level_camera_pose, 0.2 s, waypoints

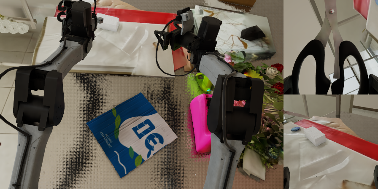R 146 534 637, -62 21 75, 77 1 64, 98. L -237 540 692, -53 17 83, -21 92 -32, 85. Camera 714, 8 84 53, 100 -9 0
R537633409438521575577501564098 L441635423447517583479592468085

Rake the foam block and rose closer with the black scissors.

R537633409438521576577501563098 L448642422441517579482593467043
